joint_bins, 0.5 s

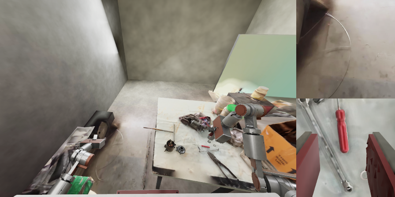R joints 128 -66 -86 -93 30 126 -69, 456 -448 154, 12 10 -99, 94 -34 8, 24. L joints -80 -89 103 -101 16 44 -18, 550 420 -15, 75 1 -66, -1 -100 -3, 84. Torso joints 84. Base. Camera 58 -2 801, 80 0 -61, -1 -100 0

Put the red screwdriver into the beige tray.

132 126 126 159 143 117 99 69 128 128 128 128 128 128 128 255 128 128 128 128
